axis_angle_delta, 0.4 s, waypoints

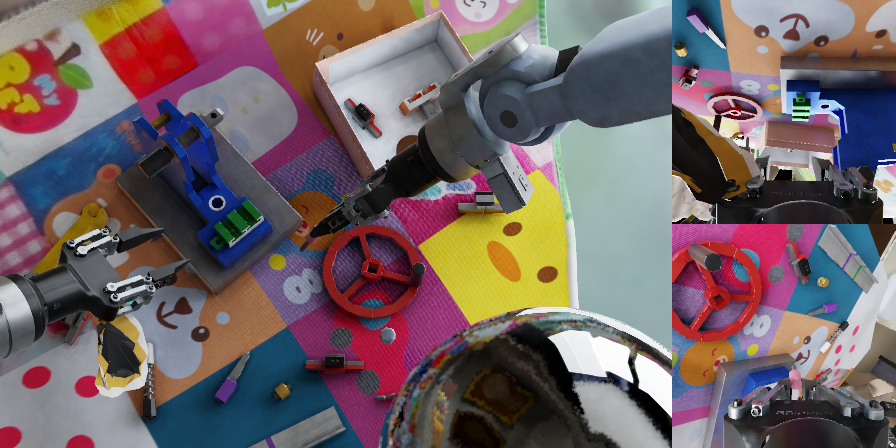R 410 -51 133, 10 74 -67, -50 62 61, 12. L 440 115 174, 24 -81 -53, 96 29 -2, 46. Camera 33 93 1113, 35 -15 -92, -40 -92 0

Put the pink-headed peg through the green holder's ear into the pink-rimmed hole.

right position: 2.5 3.9 0.4; rotation: -0.33 -0.37 0.87 25.9; gripper: 0.0
left position: 0.0 0.0 0.0; rotation: -0.51 0.48 0.71 0.1; gripper: 4.7
